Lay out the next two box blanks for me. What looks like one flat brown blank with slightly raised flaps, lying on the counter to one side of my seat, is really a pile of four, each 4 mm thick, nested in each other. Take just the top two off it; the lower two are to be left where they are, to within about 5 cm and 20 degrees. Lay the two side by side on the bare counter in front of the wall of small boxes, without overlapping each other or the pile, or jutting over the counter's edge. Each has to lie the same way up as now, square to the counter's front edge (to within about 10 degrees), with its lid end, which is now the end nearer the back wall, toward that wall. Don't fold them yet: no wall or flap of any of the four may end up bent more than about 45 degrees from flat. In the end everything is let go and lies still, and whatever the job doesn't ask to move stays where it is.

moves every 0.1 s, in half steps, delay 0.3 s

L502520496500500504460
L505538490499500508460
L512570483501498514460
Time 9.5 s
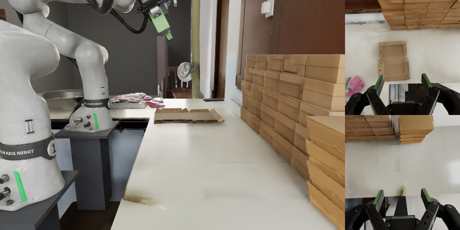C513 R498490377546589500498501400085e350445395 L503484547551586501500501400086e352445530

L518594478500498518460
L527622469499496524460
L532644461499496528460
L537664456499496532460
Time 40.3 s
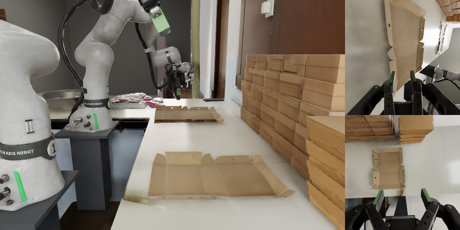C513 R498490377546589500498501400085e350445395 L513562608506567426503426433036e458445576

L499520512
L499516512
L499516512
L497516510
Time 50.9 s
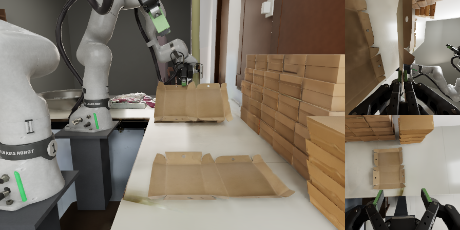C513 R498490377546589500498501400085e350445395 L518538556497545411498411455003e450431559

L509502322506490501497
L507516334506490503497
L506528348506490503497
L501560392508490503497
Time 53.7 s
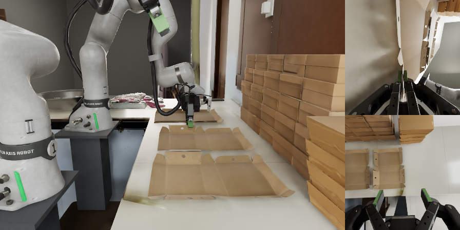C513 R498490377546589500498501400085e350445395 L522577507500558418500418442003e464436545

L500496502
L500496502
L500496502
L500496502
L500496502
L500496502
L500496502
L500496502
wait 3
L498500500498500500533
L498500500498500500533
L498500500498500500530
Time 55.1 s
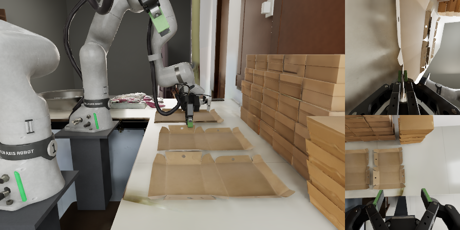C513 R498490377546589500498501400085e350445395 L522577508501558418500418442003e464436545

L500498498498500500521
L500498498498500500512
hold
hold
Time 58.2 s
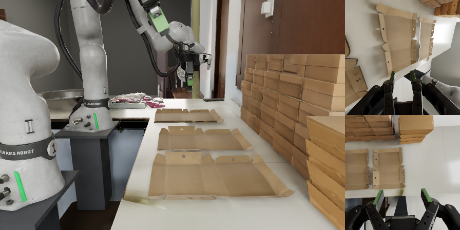C513 R498490377546589500498501400085e350445395 L522535521502575434499434425036e426418536

hold
L504500502
L506500503
L508500505
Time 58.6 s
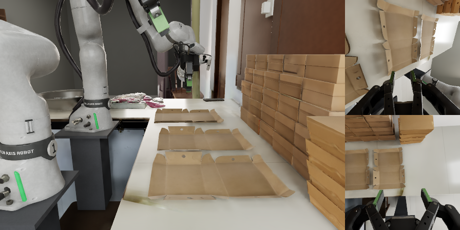C513 R498490377546589500498501400085e350445395 L521535520500576435500435424036e426418535

L508500503
L506502503
L504502500
L502504500
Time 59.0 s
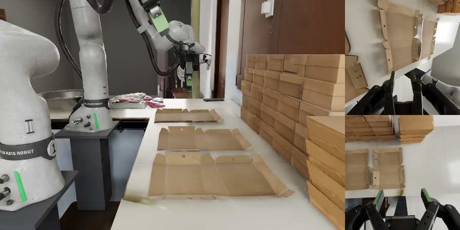C513 R498490377546589500498501400085e350445395 L521535521499577436501436423036e426418535

hold
hold
hold
hold
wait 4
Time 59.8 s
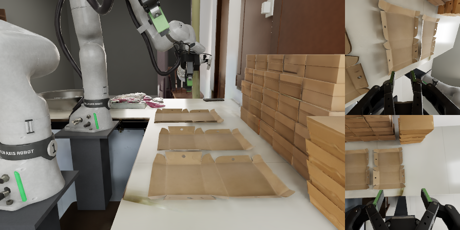C513 R498490377546589500498501400085e350445395 L522535521500577436501436423036e426418535

hold
hold
hold
hold
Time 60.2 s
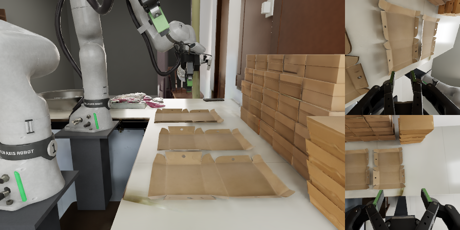C513 R498490377546589500498501400085e350445395 L522535521500577436501436423036e426418536

hold
hold
hold
hold
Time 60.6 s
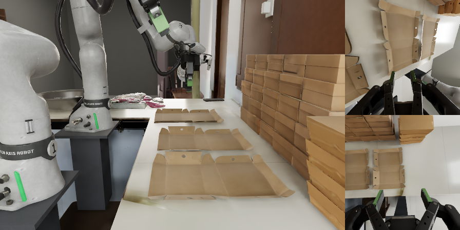C513 R498490377546589500498501400085e350445395 L522535521500577436501436423036e426418536

hold
hold
hold
hold
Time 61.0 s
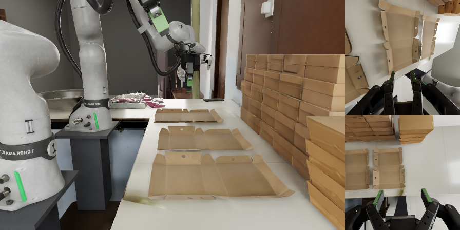C513 R498490377546589500498501400085e350445395 L522535521500577436501436423036e426418536

hold
hold
hold
hold
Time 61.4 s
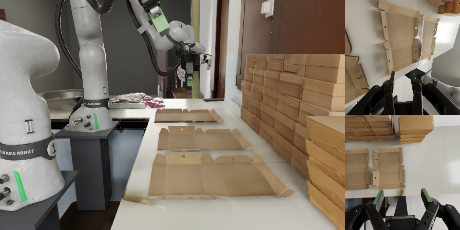C513 R498490377546589500498501400085e350445395 L522535521500577436501436423036e426418536

done
